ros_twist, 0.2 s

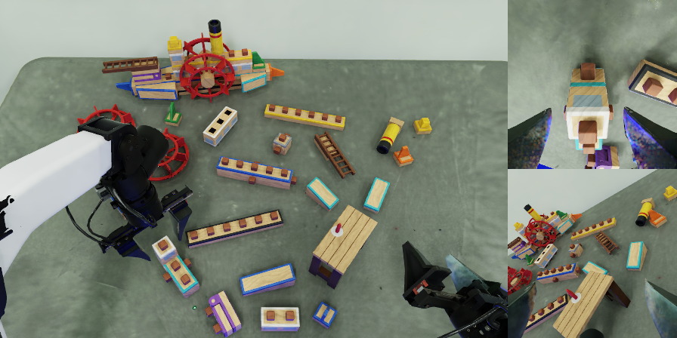R 230 -256 191, 94 22 -27, 4 -84 -54, 88. L 302 152 61, -20 -17 -97, 64 -77 0, 59. Camera 5 -8 708, 58 0 -81, 1 -100 0

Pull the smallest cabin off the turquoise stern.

right_twist: {linear: {x: 0.000, y: 0.000, z: 0.000}, angular: {x: 0.00, y: 0.00, z: 0.00}}
right_gripper: {position: 0.088}
left_twist: {linear: {x: -0.001, y: 0.002, z: 0.000}, angular: {x: 0.00, y: 0.00, z: 0.00}}
left_gripper: {position: 0.058}
